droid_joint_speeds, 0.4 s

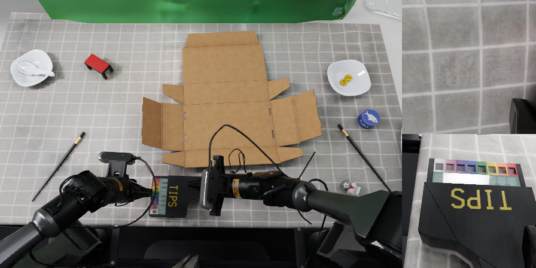R joints 53 88 -28 -53 -27 22, 141 35 83, 13 81 -58, 99 -5 14, 0. L joints -40 57 -25 -1 49 -34, 128 194 63, 17 -15 -97, -9 -99 13, 0. Camera 2 2 856, 34 2 -94, 2 -100 -2

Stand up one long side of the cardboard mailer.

[0.21, -0.29, -0.02, -0.21, 0.92, 0.15, 0.48, 0.09, -0.18, -0.08, 0.20, 0.23, 0.12, 1.00]
